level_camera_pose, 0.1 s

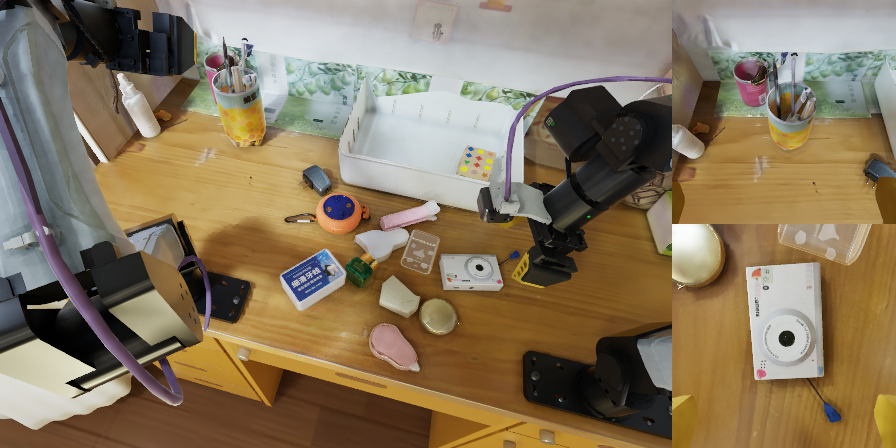R 265 468 293, -33 94 0, 7 3 100, 85. L -233 258 461, 19 55 82, 98 0 -22, 93. Camera 560, 1 82 58, 100 -1 0
R566617323467594500507503600085 L442565365519555582598500478093

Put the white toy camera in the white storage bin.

R562615324460591501502500600085 L442564365519555582598500478093
